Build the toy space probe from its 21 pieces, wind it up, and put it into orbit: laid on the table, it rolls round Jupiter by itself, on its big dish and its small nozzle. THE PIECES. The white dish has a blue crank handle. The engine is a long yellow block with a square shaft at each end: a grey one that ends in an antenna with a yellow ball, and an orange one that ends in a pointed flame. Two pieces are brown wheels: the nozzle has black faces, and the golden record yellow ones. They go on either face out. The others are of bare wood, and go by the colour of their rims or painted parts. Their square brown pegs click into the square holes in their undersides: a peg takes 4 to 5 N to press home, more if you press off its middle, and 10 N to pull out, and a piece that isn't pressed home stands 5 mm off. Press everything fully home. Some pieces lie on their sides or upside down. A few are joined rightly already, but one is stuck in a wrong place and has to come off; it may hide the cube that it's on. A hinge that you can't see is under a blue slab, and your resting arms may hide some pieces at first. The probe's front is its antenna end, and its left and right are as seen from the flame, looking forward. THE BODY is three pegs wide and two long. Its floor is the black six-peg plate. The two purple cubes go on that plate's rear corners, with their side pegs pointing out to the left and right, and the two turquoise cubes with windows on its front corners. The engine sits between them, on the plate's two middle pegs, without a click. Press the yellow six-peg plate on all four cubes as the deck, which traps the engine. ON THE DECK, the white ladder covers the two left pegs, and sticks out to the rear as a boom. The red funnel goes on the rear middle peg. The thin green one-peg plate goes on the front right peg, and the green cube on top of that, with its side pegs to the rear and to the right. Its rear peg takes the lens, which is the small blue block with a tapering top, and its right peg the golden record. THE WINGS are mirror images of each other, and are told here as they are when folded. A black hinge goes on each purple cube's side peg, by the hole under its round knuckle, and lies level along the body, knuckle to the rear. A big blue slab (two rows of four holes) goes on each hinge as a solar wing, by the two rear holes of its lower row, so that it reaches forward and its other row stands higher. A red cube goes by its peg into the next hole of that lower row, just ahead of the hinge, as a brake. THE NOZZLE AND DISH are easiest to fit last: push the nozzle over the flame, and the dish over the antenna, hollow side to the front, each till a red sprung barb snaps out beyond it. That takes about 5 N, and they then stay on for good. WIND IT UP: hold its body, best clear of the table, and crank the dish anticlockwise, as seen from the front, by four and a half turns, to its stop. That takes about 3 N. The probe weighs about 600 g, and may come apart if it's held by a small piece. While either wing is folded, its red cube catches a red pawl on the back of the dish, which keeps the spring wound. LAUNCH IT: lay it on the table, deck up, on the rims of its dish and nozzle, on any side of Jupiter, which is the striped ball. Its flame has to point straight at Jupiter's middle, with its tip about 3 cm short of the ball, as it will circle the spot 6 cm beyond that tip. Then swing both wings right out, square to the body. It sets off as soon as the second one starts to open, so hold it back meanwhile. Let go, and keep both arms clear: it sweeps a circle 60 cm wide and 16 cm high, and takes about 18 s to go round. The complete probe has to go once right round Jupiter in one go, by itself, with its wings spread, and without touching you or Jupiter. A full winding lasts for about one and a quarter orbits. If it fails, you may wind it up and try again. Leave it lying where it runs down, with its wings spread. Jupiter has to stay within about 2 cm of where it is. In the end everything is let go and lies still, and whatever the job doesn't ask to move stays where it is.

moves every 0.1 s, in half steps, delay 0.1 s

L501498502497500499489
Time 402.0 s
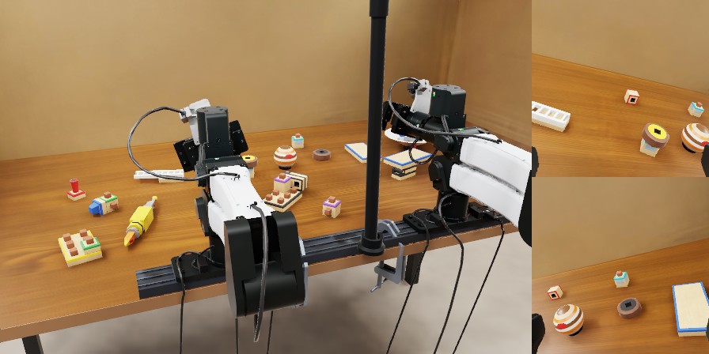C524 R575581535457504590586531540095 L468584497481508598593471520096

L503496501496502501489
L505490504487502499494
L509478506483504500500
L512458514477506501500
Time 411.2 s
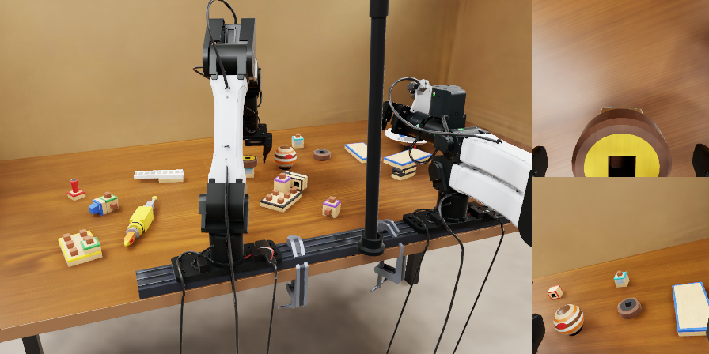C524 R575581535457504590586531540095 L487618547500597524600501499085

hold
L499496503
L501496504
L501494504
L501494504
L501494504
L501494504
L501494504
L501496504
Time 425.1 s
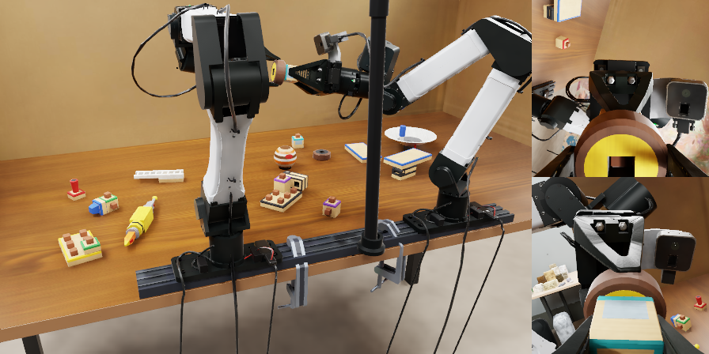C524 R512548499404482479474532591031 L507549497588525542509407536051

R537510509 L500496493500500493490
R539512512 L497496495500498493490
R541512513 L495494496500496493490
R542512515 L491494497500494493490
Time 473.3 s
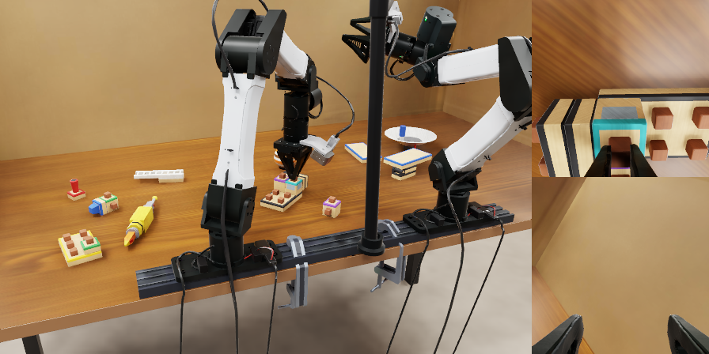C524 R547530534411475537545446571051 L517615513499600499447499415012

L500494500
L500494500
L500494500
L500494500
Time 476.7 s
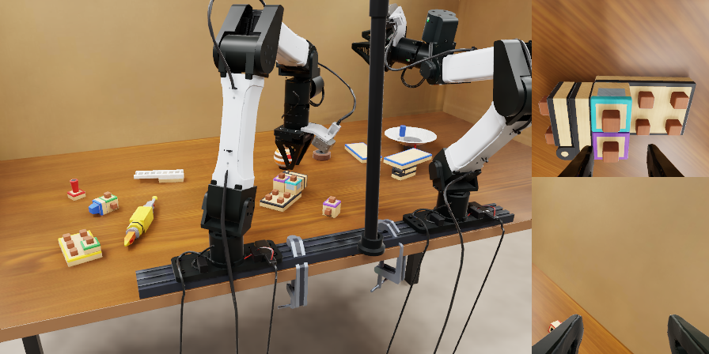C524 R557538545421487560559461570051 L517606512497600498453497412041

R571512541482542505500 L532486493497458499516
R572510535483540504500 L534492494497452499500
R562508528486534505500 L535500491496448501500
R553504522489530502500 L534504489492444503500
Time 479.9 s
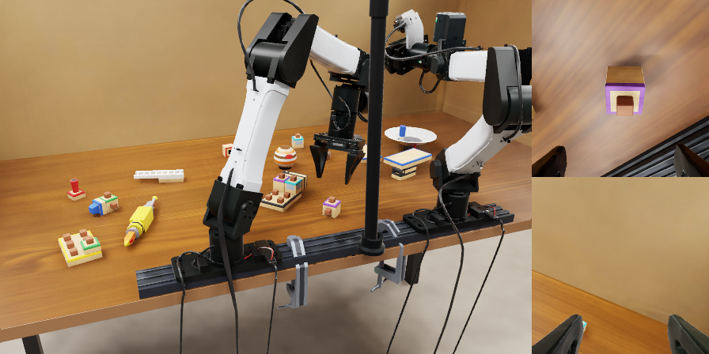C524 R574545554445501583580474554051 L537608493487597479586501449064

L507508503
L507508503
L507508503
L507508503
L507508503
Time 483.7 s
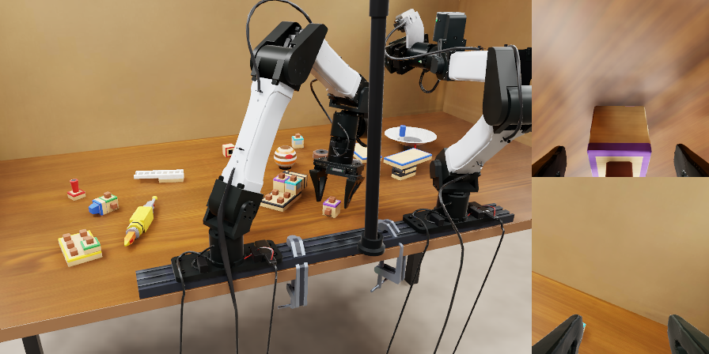C524 R574544554445500583581474553051 L537622491487597478586500449064

L495506496
hold
hold
hold
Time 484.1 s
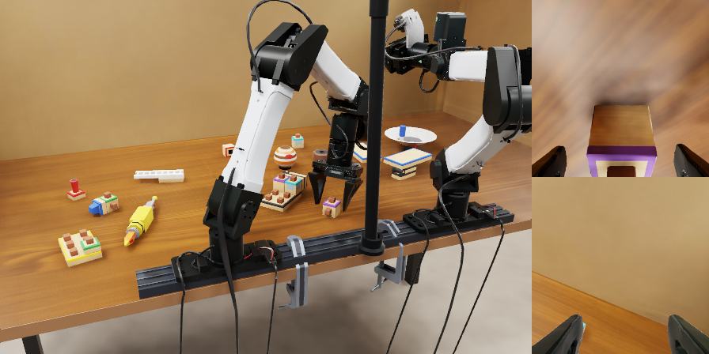C524 R574544554445500583581474553051 L537623490486596477586500449064

L500500500499502498460
L499500498499502498460
L500500500500502500460
L498500501500500500469
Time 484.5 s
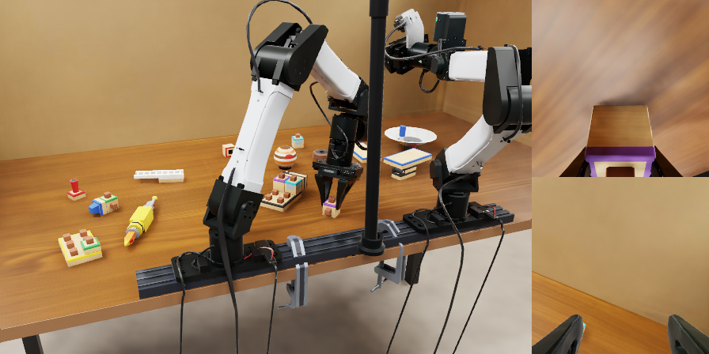C524 R574544554445500583581474553051 L537623490486596477586500448031

L498500501500500500469
L498500501500500500469
L498496501
L500492500
L501478504
L502466506503500498490
L499440520507500493490
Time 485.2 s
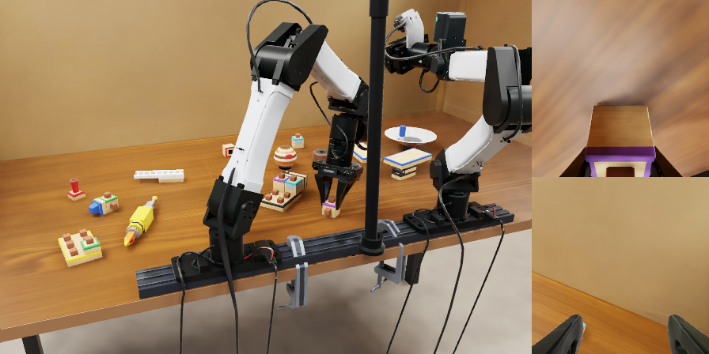C524 R574544554445500583581474553051 L536623490485596476586500448031

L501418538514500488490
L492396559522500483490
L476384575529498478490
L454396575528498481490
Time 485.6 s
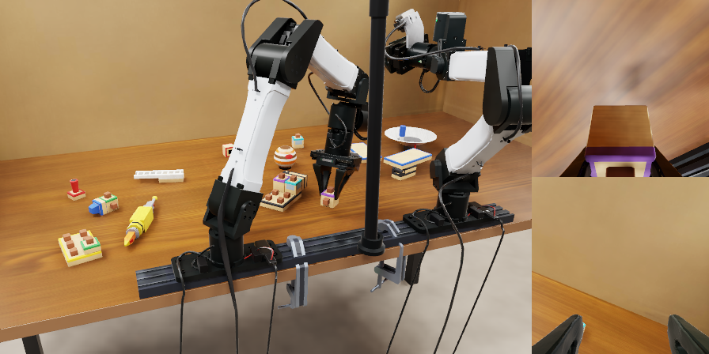C524 R574544554445500583581474553051 L535615492487597477585499448031

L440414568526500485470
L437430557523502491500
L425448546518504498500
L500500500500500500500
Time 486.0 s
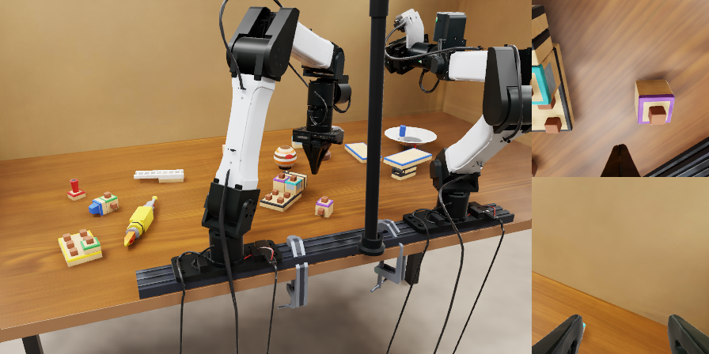C524 R574544554445500583581474553051 L527606501495599486586497449000

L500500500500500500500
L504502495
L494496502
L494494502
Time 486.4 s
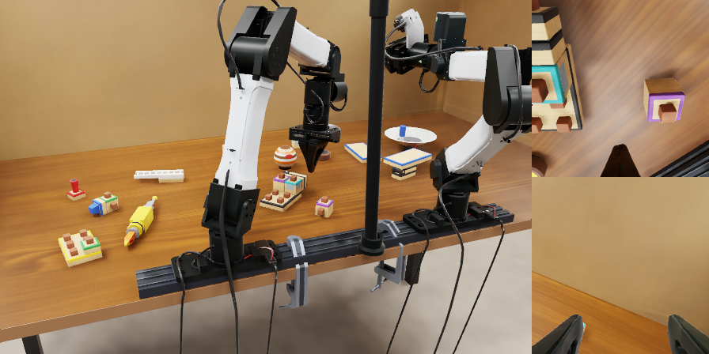C524 R574544554445500583581474553051 L526606501495599486585497448000

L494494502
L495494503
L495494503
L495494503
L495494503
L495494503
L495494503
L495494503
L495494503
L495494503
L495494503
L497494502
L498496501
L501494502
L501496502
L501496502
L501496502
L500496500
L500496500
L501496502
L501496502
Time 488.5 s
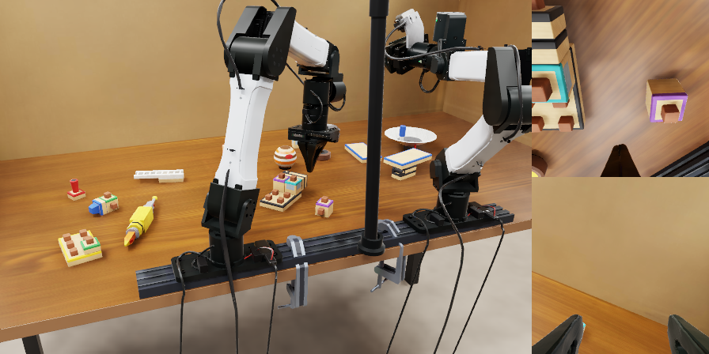C524 R574544554445500583581474553051 L525606502495599486586497449000

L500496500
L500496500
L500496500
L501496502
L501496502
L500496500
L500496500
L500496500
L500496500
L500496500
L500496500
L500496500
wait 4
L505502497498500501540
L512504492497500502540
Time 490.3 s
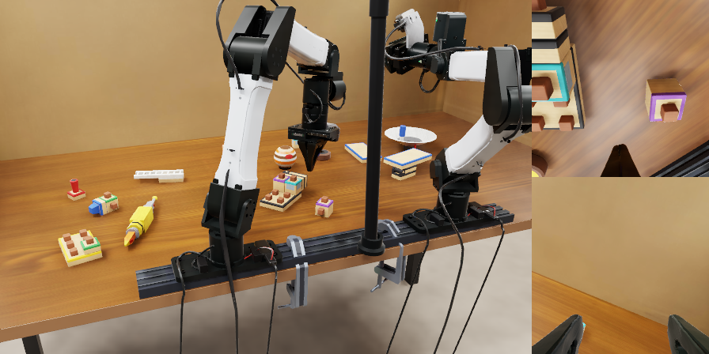C524 R574544554445500583581474553051 L525605502495599486586497449008

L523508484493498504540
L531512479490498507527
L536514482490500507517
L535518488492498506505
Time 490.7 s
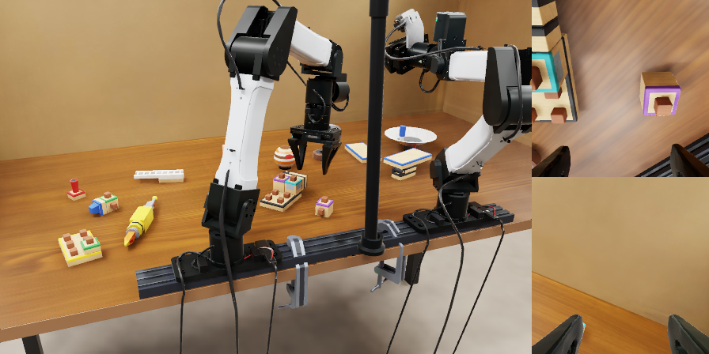C524 R574544554445500583581474553051 L526605499494599485587498450060

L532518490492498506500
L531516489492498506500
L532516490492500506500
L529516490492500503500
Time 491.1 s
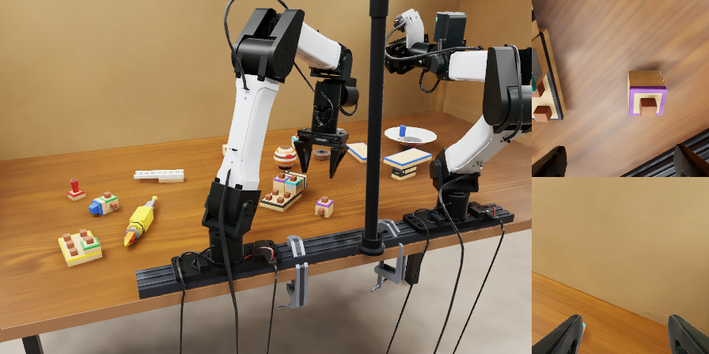C524 R574544554445500583581474553051 L530606497490598481587500451064

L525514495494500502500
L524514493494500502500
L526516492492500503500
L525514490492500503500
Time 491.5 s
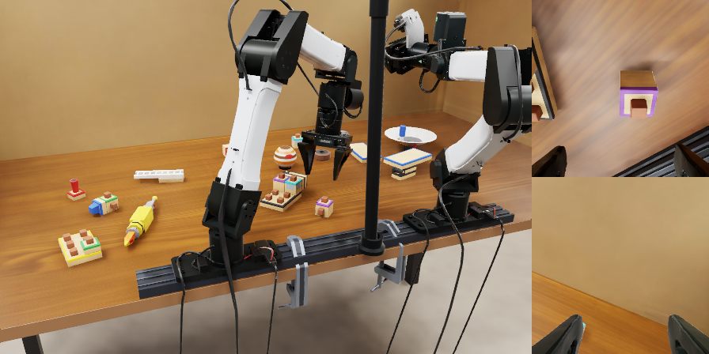C524 R574544554445500583581474553051 L531607496489597480588500452064

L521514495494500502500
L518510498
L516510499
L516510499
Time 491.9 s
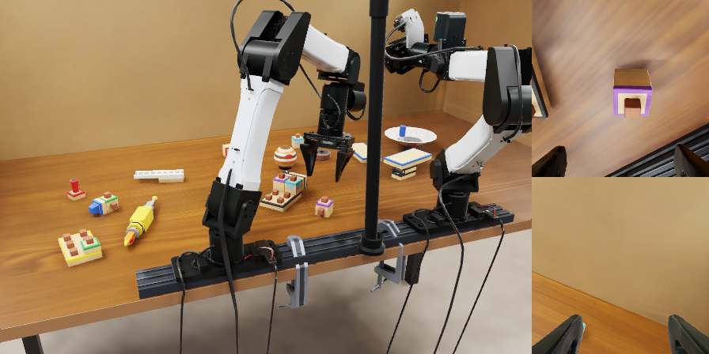C524 R574544554445500583581474553051 L532607495488597479588500453064

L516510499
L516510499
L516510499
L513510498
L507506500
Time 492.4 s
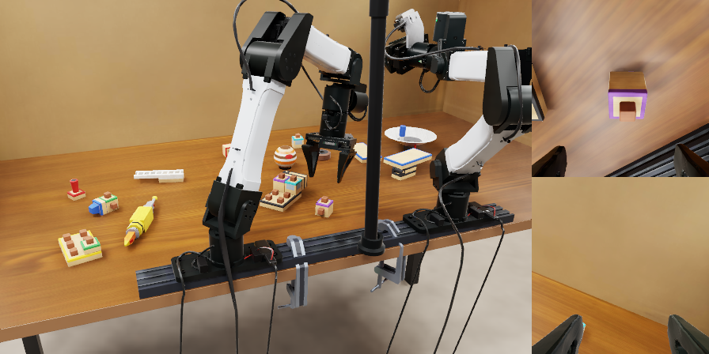C524 R574544554445500583581474553051 L533608495488597478588500453064

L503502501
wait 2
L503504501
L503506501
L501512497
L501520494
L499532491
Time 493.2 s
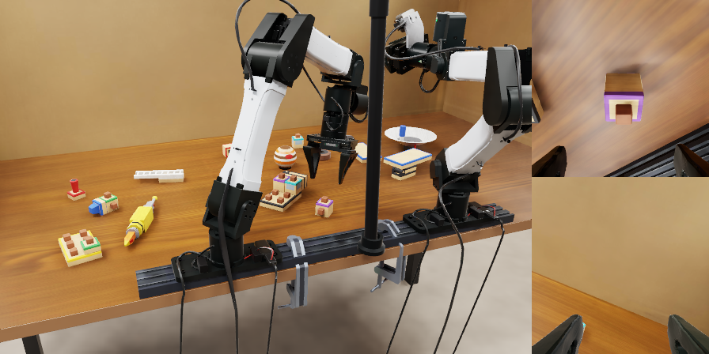C524 R574544554445500583581474553051 L534609495488597477588500452064

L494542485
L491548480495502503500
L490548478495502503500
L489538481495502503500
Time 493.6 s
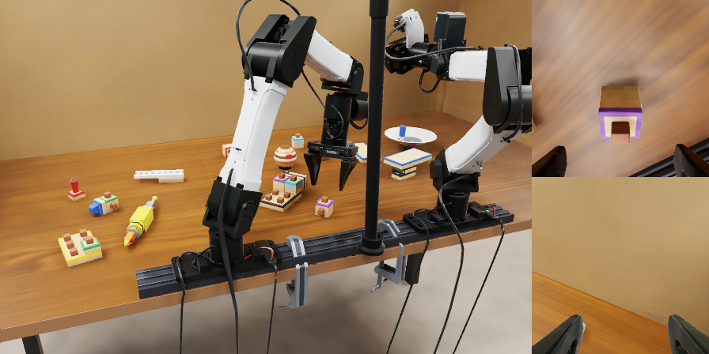C524 R574544554445500583581474553051 L535614495489597479588499452064

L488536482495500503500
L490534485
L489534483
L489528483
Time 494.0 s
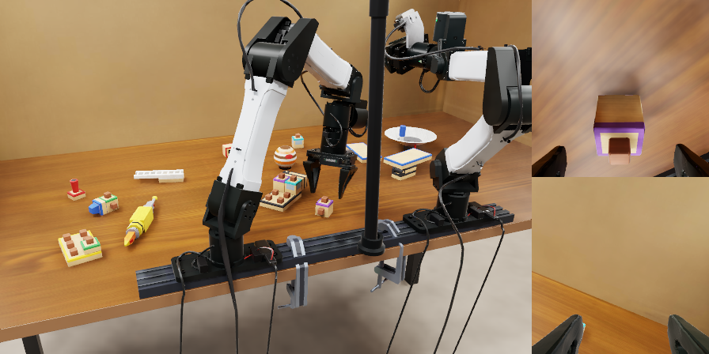C524 R574544554445500583581474553051 L534617493489597478588499452064

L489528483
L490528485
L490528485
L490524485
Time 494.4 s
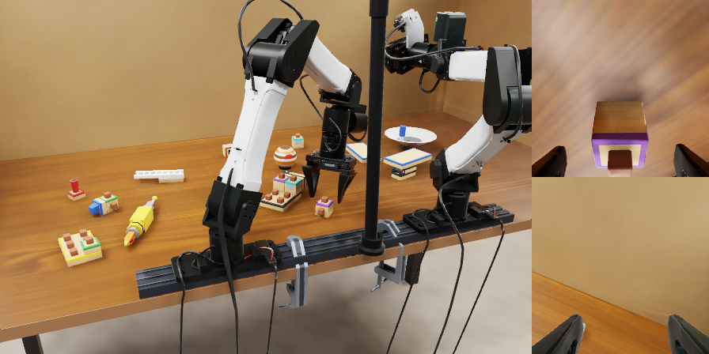C524 R574544554445500583581474553051 L534620493489597478588499452064

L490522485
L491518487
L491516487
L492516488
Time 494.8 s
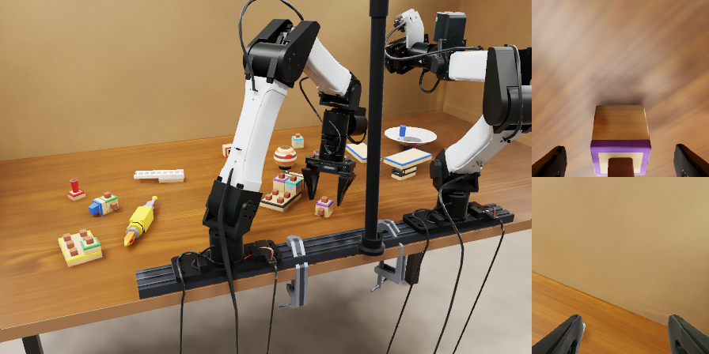C524 R574544554445500583581474553051 L534621492489597478588499452064

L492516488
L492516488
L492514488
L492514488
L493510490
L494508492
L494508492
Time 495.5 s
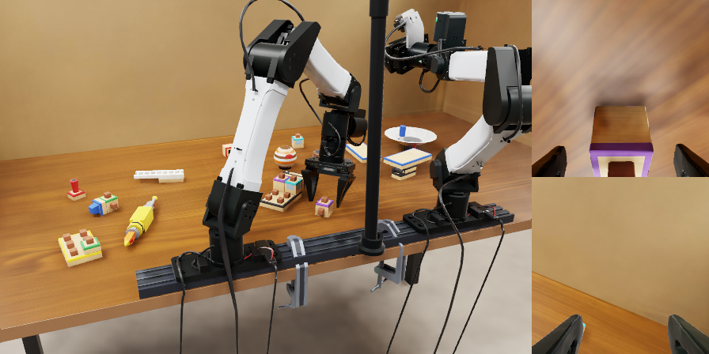C524 R574544554445500583581474553051 L533622492489597477588499452064

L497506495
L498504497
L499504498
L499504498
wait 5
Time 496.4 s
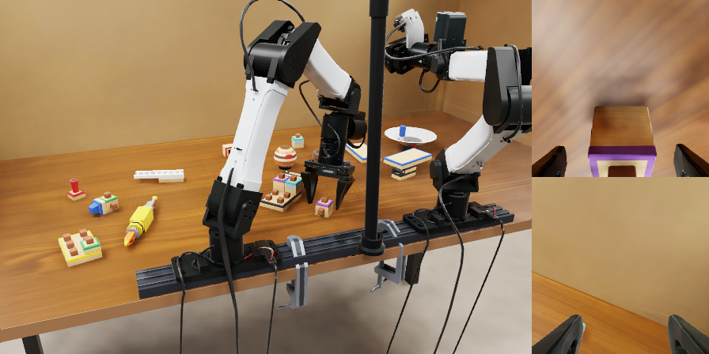C524 R574544554445500583581474553051 L533623491488596477588499452064

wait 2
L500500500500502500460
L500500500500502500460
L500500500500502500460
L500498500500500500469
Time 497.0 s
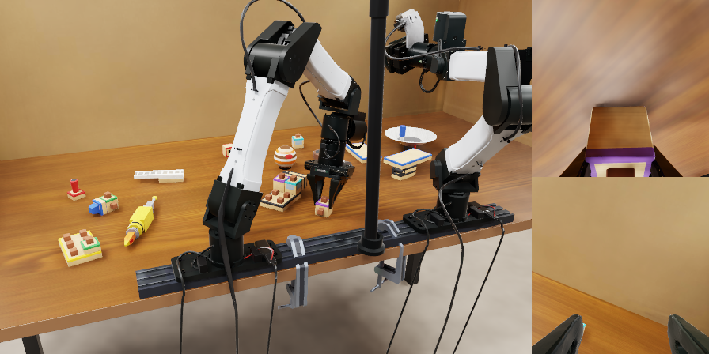C524 R574544554445500583581474553051 L533623491488596476588499452031

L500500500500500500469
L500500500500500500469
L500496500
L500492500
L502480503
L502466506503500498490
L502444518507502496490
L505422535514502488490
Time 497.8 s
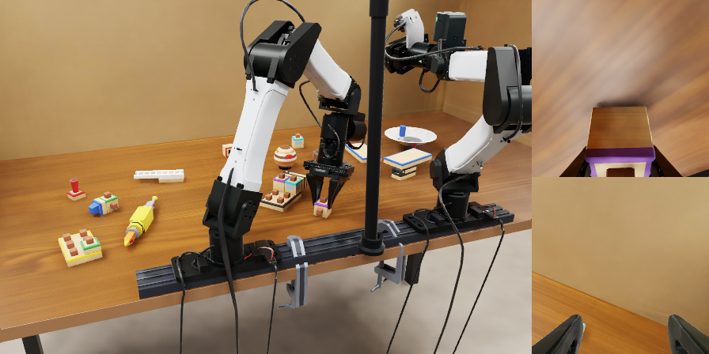C524 R574544554445500583581474553051 L532622490486596474588500452031

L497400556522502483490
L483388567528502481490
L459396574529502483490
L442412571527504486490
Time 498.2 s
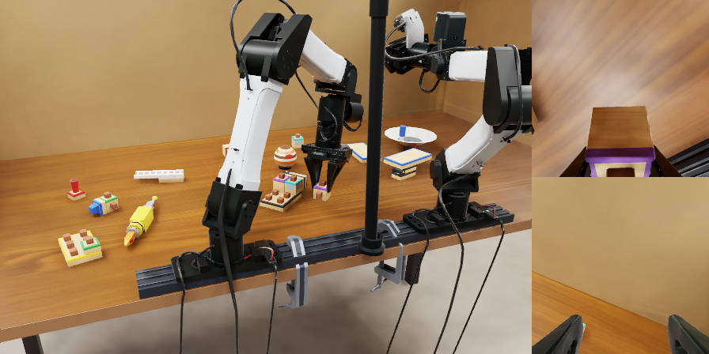C524 R574544554445500583581474553051 L531614493490597478588498452031

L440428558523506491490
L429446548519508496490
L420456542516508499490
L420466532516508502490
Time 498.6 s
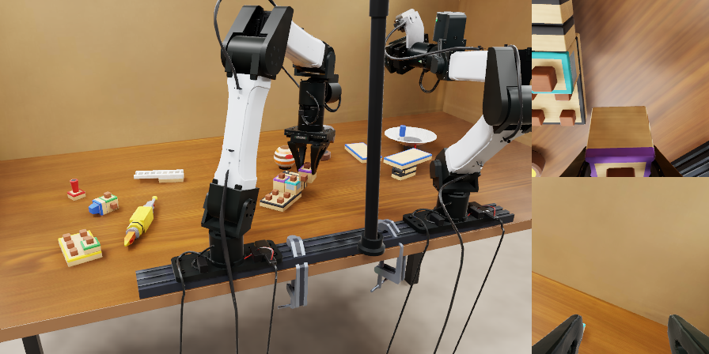C524 R574544554445500583581474553051 L522606502496599486588497452031

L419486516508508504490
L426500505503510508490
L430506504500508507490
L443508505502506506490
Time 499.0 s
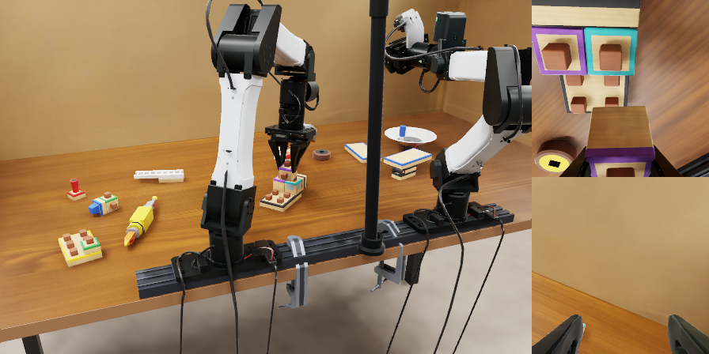C524 R574544554445500583581474553051 L512606503494599485587498451031

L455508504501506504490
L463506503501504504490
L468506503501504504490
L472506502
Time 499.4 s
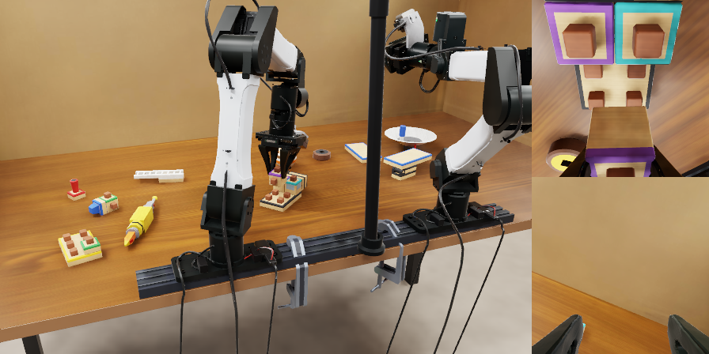C524 R574544554445500583581474553051 L506609502492598482586498449031

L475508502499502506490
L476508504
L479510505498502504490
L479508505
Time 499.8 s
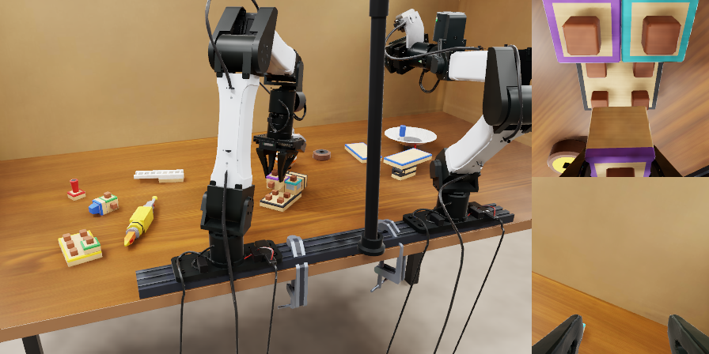C524 R574544554445500583581474553051 L505611501491598481586498449031

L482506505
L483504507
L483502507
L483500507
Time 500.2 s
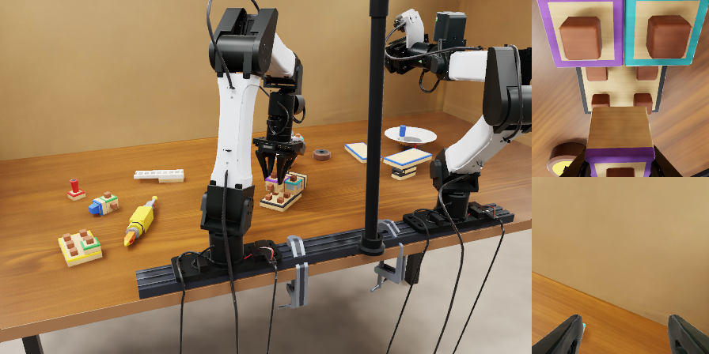C524 R574544554445500583581474553051 L504613501490598480585498448031

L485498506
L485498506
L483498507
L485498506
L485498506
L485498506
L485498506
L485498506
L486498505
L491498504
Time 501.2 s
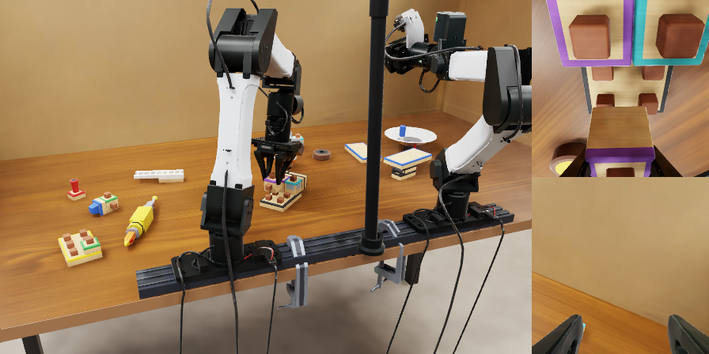C524 R574544554445500583581474553051 L503613502490598480585498448031

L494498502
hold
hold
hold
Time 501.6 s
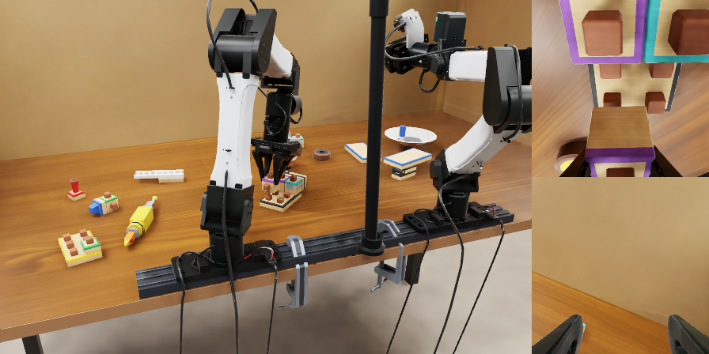C524 R574544554445500583581474553051 L502613502489597480585499448031

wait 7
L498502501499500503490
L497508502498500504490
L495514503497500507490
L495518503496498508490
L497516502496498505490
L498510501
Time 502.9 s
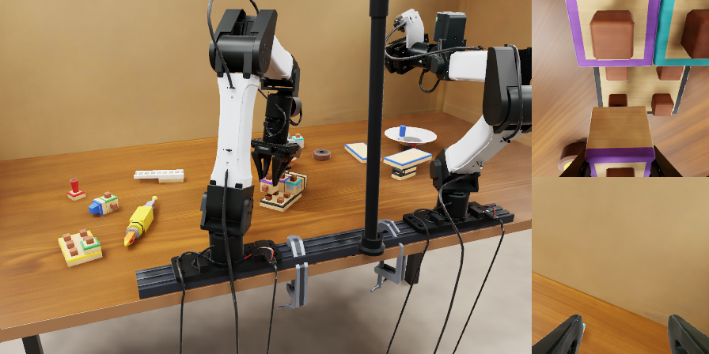C524 R574544554445500583581474553051 L501614502487597480585501447031

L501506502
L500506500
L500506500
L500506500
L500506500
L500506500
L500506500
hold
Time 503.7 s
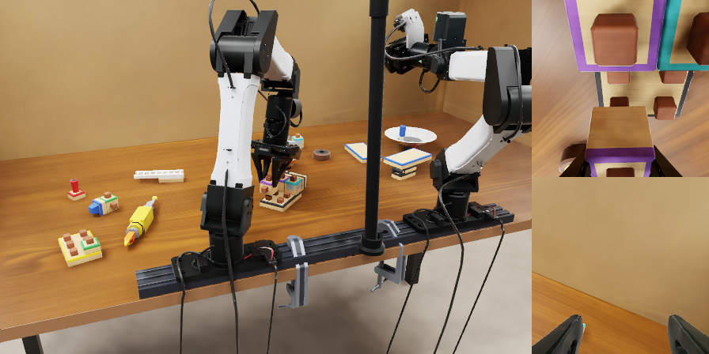C524 R574544554445500583581474553051 L501615502486597479585501447031

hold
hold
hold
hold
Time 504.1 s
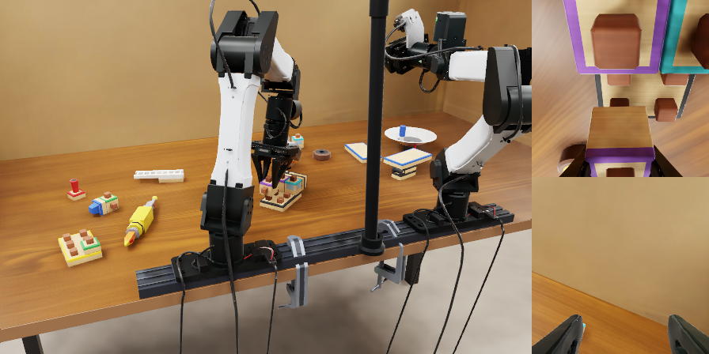C524 R574544554445500583581474553051 L501615502486597479585501448031

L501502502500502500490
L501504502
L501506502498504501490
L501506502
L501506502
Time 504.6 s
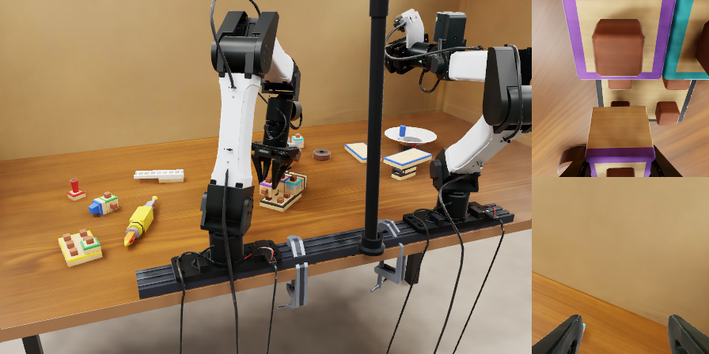C524 R574544554445500583581474553051 L501616502485597478585501448031

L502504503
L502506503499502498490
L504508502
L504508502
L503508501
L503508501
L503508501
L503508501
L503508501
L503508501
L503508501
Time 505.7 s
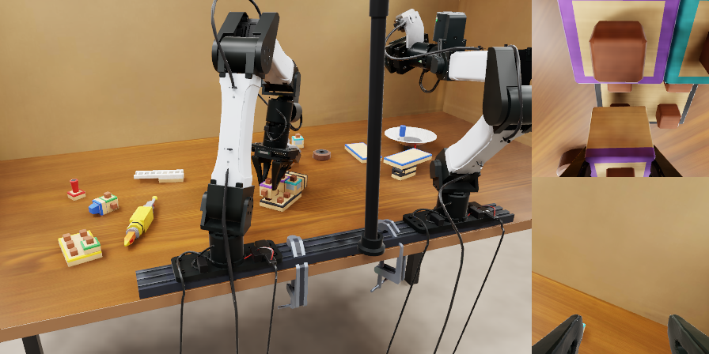C524 R574544554445500583581474553051 L501617503485596478585501448031

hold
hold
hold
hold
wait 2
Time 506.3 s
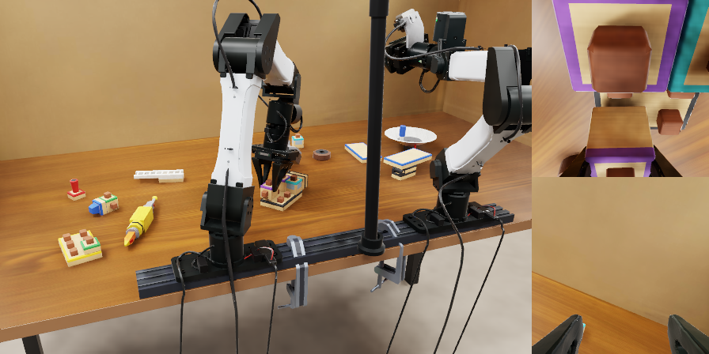C524 R574544554445500583581474553051 L501618503485596478585501448031

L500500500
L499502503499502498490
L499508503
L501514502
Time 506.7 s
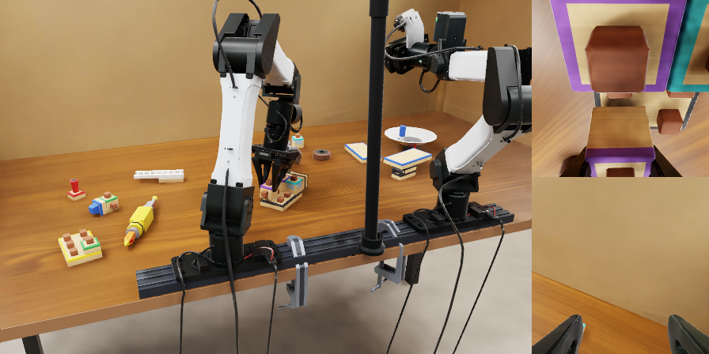C524 R574544554445500583581474553051 L501618503485596478585501447031

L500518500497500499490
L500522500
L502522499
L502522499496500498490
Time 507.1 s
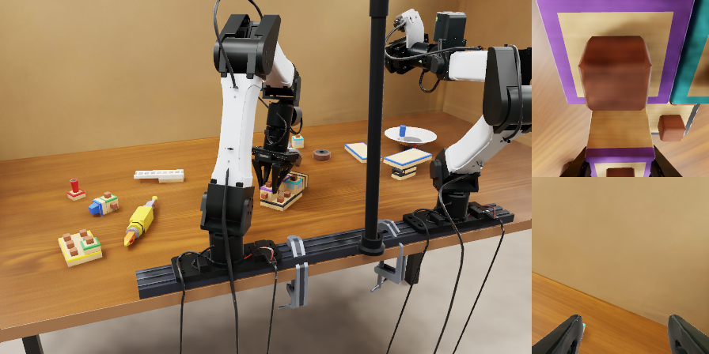C524 R574544554445500583581474553051 L501619503485596478584500446031

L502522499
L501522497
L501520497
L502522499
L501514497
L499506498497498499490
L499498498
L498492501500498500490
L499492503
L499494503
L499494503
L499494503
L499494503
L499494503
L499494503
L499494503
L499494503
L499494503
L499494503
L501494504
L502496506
